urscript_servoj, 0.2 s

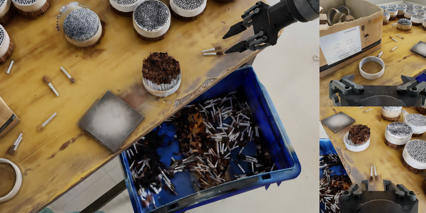R joints 2 30 -50 81 39 -12 -53, 516 -208 23, 15 62 -77, 97 -24 0, 33. L joints 108 -80 -73 -135 -14 34 44, 304 335 80, 79 -21 -57, -25 -97 0, 103. Camera 143 78 904, 31 -11 -95, -33 -95 0
servoj([0.0404, 0.5169, -0.8783, 1.4109, 0.6772, -0.2066, -0.9191]) # right
rq_move(175) # right
servoj([1.8865, -1.4040, -1.2779, -2.3500, -0.2408, 0.5918, 0.7685]) # left
rq_move(0) # left

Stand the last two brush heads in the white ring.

servoj([0.0417, 0.5318, -0.8797, 1.4006, 0.6698, -0.2022, -0.9263]) # right
rq_move(186) # right
